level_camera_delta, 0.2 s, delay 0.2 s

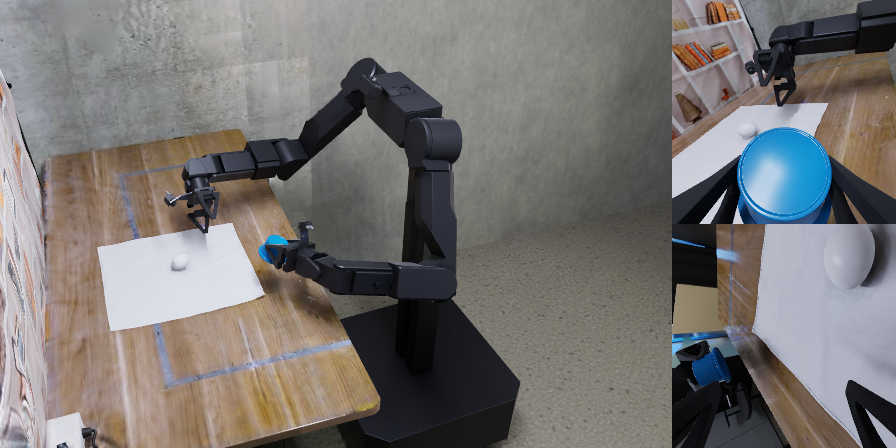R -369 1138 1670, 32 57 -75, -38 81 45, 98. L -159 1115 1524, -74 6 67, 65 29 70, 63. Base. Camera 1243, 0 56 83, 100 0 0

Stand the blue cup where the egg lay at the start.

R545487535493526433502 L457475582492538521489 B500500500
